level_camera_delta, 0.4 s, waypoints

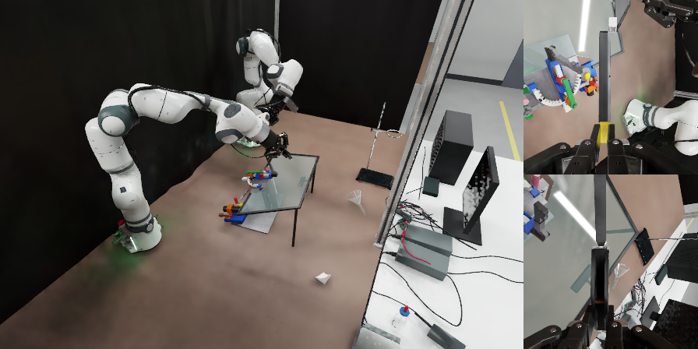R 105 705 1107, 62 73 30, 65 -69 33, 17. L 12 675 1283, -47 71 -52, -47 -70 -54, 11. Camera 1122, 0 60 80, 100 0 0

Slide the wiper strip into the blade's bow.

R499500503500500500483 L506499491499502500489
